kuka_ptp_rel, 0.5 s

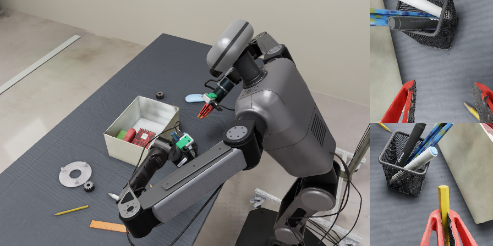R joints 6 114 -22 -71 -50 30, 268 -126 165, 41 68 -61, 91 -35 21, 7. L joints -20 121 -32 29 54 22, 268 128 154, 8 -58 -81, -90 31 -31, 42. Camera -111 867 1127, 31 -66 -69, -91 -42 0

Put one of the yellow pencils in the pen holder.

R: PTP_REL {A1 -13.38, A2 29.38, A3 -3.25, A4 -47.34, A5 -27.06, A6 33.57}
R: GRIP(0.0)
L: PTP_REL {A1 -4.52, A2 1.12, A3 -20.22, A4 -17.69, A5 17.31, A6 63.76}
L: GRIP(42.5)
